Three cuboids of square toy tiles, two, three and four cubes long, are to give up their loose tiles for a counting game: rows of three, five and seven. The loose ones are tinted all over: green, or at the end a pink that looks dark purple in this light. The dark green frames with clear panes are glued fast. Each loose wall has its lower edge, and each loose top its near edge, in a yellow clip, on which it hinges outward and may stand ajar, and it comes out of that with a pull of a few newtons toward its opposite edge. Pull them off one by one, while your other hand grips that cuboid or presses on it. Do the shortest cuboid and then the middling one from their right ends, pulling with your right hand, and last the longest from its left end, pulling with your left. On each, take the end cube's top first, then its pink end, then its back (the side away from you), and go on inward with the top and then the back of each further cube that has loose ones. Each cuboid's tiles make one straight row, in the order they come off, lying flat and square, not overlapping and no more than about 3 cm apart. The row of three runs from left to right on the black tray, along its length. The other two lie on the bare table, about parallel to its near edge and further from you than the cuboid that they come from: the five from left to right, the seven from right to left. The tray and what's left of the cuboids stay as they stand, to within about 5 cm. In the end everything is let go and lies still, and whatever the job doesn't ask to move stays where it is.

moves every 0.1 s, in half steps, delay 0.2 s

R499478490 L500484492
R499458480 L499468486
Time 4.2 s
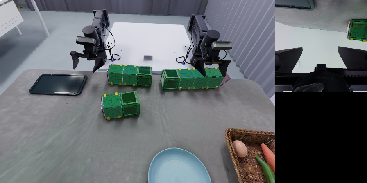C547 R435611387487528405599511490088 L591610379499526403600503500088

R504438468498502496500 L493444474
R510438463498502494500 L484432467496502498500
R514464467507508482500 L460454468504512494500
R516484471516514471500 L440478473511522489500
R521500473522516467500 L429498480515526487500
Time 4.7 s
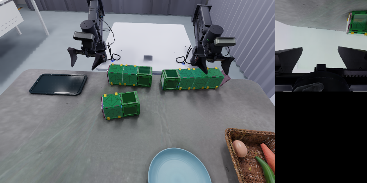C547 R437603382488532406599509491088 L589603375497529404600502498088

R523508475524518467500 L427502482515526485500
R515510485515512477500 L453500488507516490500
R515508485515512477500 L451498489508516492500
R521508481519514473500 L439502485511520489500
R517504483515512477500 L451500487510516491500
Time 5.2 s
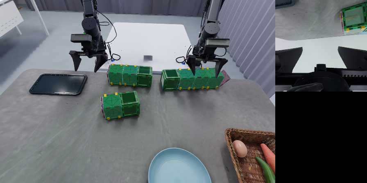C547 R442603376489549414598491482088 L574603371483542411598495479088

R515510485517516479500 L451502489508518492500
R521510481521518477500 L437504485509524489500
R515506485515516483500 L449500489506520494500
R513510487517518481500 L447504491508522494500
R517510481521520479500 L435502485508526492500
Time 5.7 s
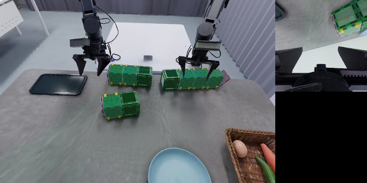C547 R447605371490563423593478470088 L561605367473552419593491464088

R515508485515516483500 L447502489508520494500
R519510487517516481500 L445506491508522494500
R523512483523518479500 L435506487510526491500
R517510485517514483500 L447506491508522494500
R517512489519518485500 L448506493508522494500
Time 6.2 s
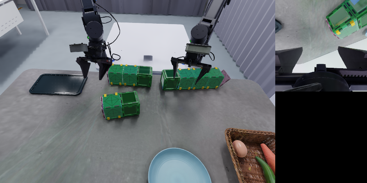C547 R450607368491573432586472457088 L551606365465558426586489451088

R523512483523522483500 L435510489510528491500
R517510487517518487500 L446506493508524496500
R518514491519520487500 L446508493508524496500
R521514485523524485500 L435510489508528494500
R517512489519518489500 L446508493506524496500
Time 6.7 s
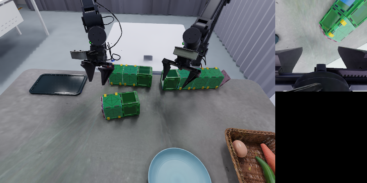C547 R456609363493584446574468441088 L536607361455565439574489434088

R516514491521520489500 L446508495508526496500
R521514487525524487500 L435510491510530493500
R517514489519518489500 L448510495508524496500
R516514493522520491500 L446512497508526496500
R519514487525524489500 L435512491508530496500
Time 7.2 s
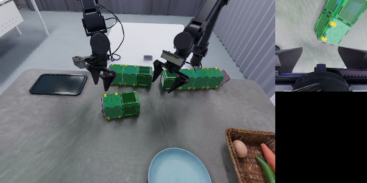C547 R461610358495591459561470427088 L524608358448570451561491422088

R514514491522520493500 L448510497506524498500
R512516497524522495500 L448514501506526498500
R516516491526526495500 L440514493508530498500
R514516493522522497500 L446512497506526500500
R510516499522518497500 L456514502506522500500
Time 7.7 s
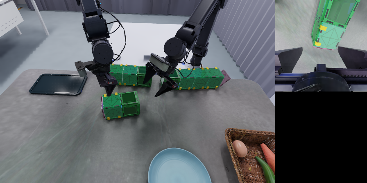C547 R466612354498597474546478414088 L511610355441573466545494411088

R510512497520516499500 L458514500506520500500
R510514497520516499500 L458514498506520500500
R504514502518514499500 L466514502506518500500
R502512504514512499500 L474512503506514500500
R502512504514512501500 L478512505504512500500
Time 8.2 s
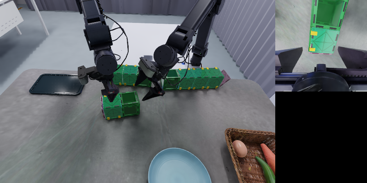C547 R470614351499599486534487407088 L502612353437574476532497405088

R504512502516512501500 L480514505504512500500
R504512502516512501500 L478514505504512500500
R504512504516512501500 L480512503504510500500
R502512504516512501500 L480512505504510500500
R500514504514510501500 L482512505504510500500
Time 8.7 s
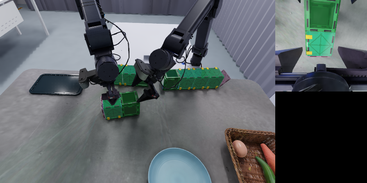C547 R472614348501600493525493403088 L497613352436575483524499403088

R496512508512506501500 L488512507504508500500
R495510510508504502500 L492510506504506500500
R495508510506502504500 L494508506
R494510508506502504500 L494510506
R494508508506502504500 L496510506
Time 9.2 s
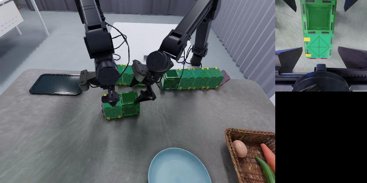C547 R473615348503600498521497402088 L495613352435575486521499402088

R494508506504500504500 L496510506
R496504504 L496508504
R496502502 L498504504
hold
hold
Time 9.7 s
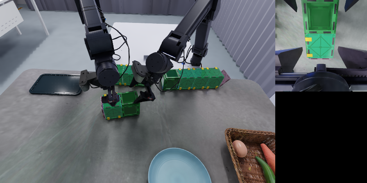C547 R473616348502600500520499402088 L494614352435575487520500402088

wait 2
R500506500 L496514498
R500512498 L494524498
R500512496 L494530498
R500508496 L496518498
R500508496 L496512496
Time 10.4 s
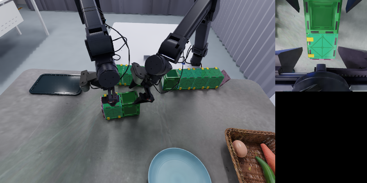C547 R472617350501600501520501402088 L494616352435575488519501402088

R500506496 L496512496
R500506496498502500500 L496518496
R500506496 L496518496
R500506496 L496516496
R500506496 L496514498
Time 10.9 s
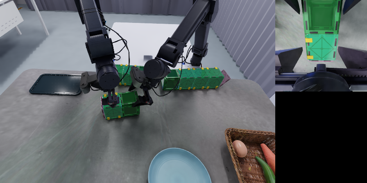C547 R472619349501600501520501402088 L493621352435575488519501402088

R500502496 L498510498
R502500494 L498506496
R502498494 L500502496
R502498496
R502498496
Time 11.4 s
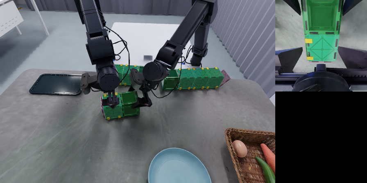C547 R472620349501600501520501402088 L492623352435575488518501402088

R502500496
hold
R500500498500500500462 L500500498500500500462
R500500498500500500462 L500500498500500500462
R500500498500500500476 L500500500500500500469
R500500500500500500480 L500500500500500500469
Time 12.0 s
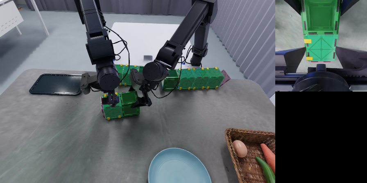C547 R472620349501600500520500402072 L492623352435575488518500402081

R500500500500500500480 L500500498500500500469
R500500500500500500480 L500500500
L500500500
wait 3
R500496496492500498490
R502494492482500495490
R503492482482500497490
R506492470486500497490
R508492460490500499490
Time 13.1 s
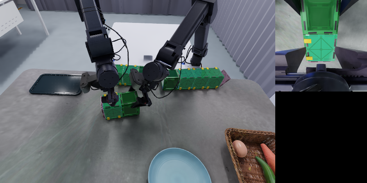C547 R472620349502600496519496402071 L492623352435575488518500402081

R510492453492500498490
R506492464494498498490 L498500506
R503494480 L498500506
R494480500 L498500506
R485466513502500500490
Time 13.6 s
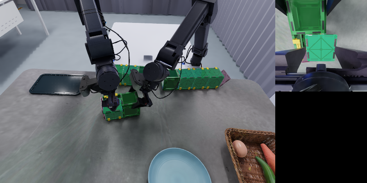C547 R474619341503599490518489402071 L493623351435575487520500402081

R464468534502504500490
R448472547502506500490
R443482551
R462490534500502500490
R464494532500502500490
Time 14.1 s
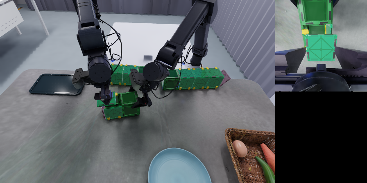C547 R468614346502600492516492402071 L492623352435575488519500402081

R456498538500504500490
R442498547502506500490
R458496534
R460498534498502498490
R454502542500502498490
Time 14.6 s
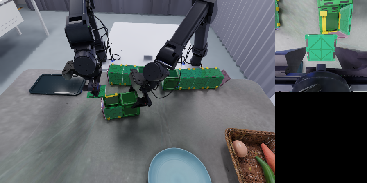C547 R456614357501600495511495401071 L492623352435575488519500402081

R445500549500504498490
R462498534
R464508532500502498490
R458518538500502498490
R448524547502504500490
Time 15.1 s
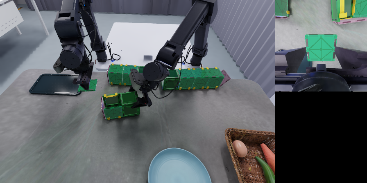C547 R444615367501600496507496400071 L492623352435575488519500402081

R466514530
R465516528498502498490
R458522534498502498490
R450526543500504500490
R464518530
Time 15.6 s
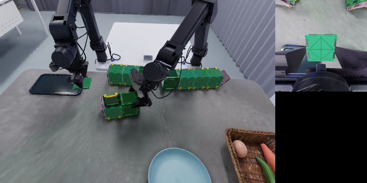C547 R434620376501600498503498400071 L492623352435575488519500402081

R463518528498500500490
R456524534498502500490
R450528543500504500490
R463518528
R471518522
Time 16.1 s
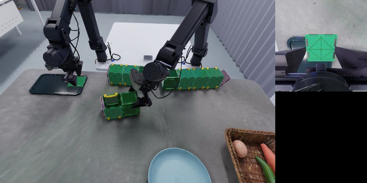C547 R424626385501600500498500400071 L492623352435575488519500402081

R473522519496500500490
R473522521
R479516515498500500490
R485510511
R490512505
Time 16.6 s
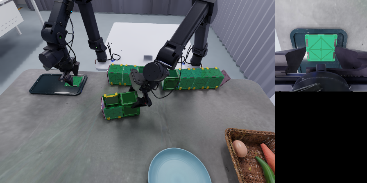C547 R416633393501600501495501400071 L492623352435575488519500402081

R496514500
R498514498
R500514498
R500514500
R500514500
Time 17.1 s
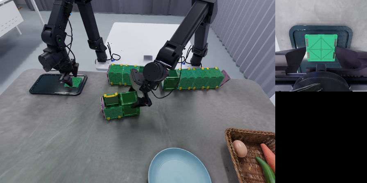C547 R414636394501600501495501400071 L492623352435575488519500402081

R500508498
R500502496
hold
hold
hold
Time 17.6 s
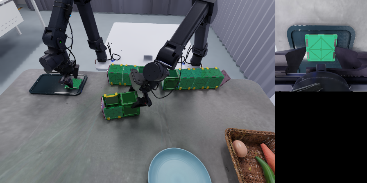C547 R413638394500600501495501400071 L492623352435575488519500402081

R502498498498500498518
R502500498498500498518
R502498500498500500514
R500498500
hold
hold
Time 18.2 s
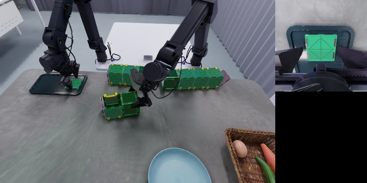C547 R413638394501600500495500400087 L492623352435575488519500402081

hold
R508482496
R514466491500498500500
R533458478500496500500
R549462471502496498500
R558466465502494498500
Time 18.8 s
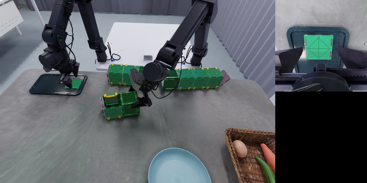C547 R414635392500600499497499400087 L492623352435575488519500402081

R539478478
R539480480504498500500
R547474473504498500500
R556468463502496500500
R537478478
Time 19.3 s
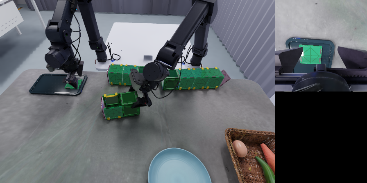C547 R426627384501600499503499400087 L492623352435575488519500402081

R537480480504498502500
R547474473504496502500
R556468465502494502500
R537478480
R535480480504498502500
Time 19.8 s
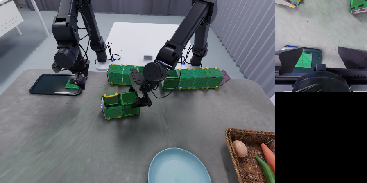C547 R438620376501600498509498400087 L492623352435575488519500402081

R543476472504496502500
R556472465502494500500
R539482480
R541492478504498502500
R550498469504496502500
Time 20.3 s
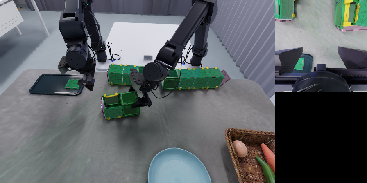C547 R449614368502600498514498401087 L492623352435575488519500402081

R562500461502492502500
R541500474
R533520476502498502500
R537538472504498502500
R529532478
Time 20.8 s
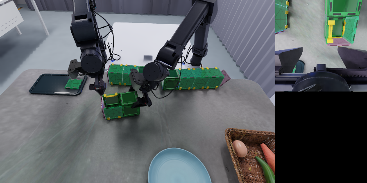C547 R461614360502600498519498402087 L492623352435575488519500402081

R501540486
R476552491
R451554487
R437542479
R447526483
